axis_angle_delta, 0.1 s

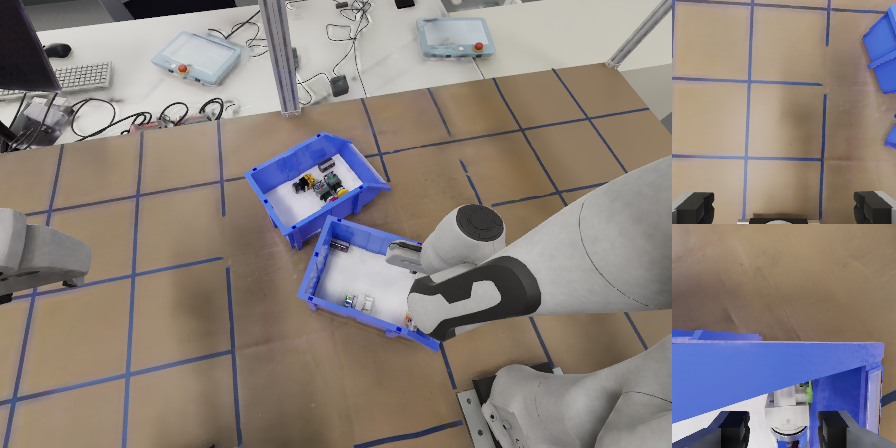R 301 -238 91, 1 3 -100, -47 -88 -3, 37. L 328 373 387, 0 -2 -100, 3 -100 2, 78. Camera 152 9 799, 40 -9 -91, -21 -98 0

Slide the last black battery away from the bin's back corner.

right position: -0.5 -0.1 3.0; rotation: -0.32 0.95 -0.07 0.3; gripper: 3.7
left position: 0.1 -1.0 -0.5; rotation: 0.64 -0.34 -0.69 1.2; gripper: 3.9
